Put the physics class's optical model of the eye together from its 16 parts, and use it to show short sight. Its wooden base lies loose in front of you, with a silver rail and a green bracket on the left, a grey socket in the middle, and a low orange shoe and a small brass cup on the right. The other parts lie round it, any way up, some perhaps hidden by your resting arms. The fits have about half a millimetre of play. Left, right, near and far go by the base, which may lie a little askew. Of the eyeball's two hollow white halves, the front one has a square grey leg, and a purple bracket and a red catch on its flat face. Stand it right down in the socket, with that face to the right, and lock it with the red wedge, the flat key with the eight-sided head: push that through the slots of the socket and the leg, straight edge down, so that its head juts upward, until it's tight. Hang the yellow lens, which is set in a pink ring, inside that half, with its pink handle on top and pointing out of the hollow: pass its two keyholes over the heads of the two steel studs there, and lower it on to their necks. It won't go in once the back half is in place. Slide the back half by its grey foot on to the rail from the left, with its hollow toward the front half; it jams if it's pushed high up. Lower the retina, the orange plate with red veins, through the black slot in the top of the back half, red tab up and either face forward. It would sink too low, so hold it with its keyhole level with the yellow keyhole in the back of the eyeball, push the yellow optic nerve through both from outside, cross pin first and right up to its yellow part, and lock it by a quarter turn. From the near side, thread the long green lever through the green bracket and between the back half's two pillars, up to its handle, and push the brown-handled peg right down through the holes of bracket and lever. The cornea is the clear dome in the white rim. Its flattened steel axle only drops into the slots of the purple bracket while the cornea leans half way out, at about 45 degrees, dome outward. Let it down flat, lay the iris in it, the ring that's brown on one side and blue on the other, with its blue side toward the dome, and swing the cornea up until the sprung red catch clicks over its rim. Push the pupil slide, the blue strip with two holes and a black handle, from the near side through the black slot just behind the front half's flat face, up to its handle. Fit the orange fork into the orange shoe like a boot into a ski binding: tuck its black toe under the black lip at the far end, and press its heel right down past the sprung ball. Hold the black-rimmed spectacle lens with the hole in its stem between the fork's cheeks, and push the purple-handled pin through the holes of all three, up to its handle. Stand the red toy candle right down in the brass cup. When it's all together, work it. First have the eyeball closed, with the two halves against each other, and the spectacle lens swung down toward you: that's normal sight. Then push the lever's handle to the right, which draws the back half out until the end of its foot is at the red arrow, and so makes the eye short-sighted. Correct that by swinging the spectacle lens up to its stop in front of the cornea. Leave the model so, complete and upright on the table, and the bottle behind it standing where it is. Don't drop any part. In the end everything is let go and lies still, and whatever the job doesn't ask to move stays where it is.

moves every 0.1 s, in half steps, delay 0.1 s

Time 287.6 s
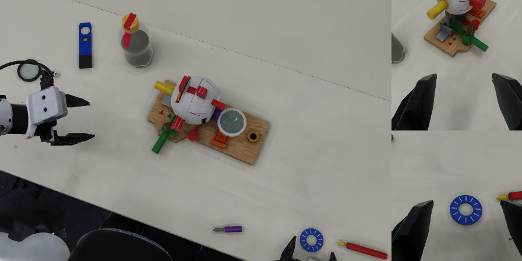C575 R550726254535548580592501460065e554668206 L451705308580558514519498402054e403656261

R497508486
R498504494
R497506491
R497504492
R499502496
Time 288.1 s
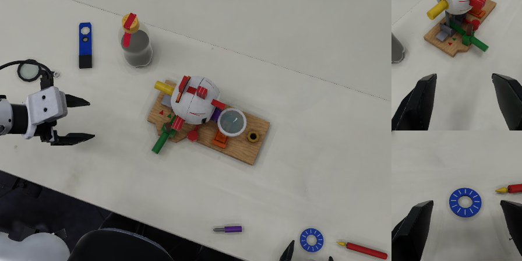C575 R549726253534550580592501460065e554668205 L451705308580558514519498402054e403656261

hold
hold
hold
R505514507500498500500
R506526511500496500500
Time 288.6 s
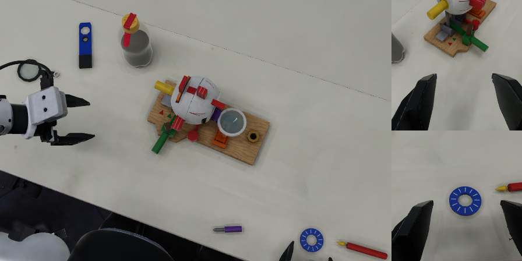C575 R549727253534550580592501460065e554669205 L451705308580558514519498402054e403656261

R510530509
R510526511499496498500
R508522512
R508520510
R508516510
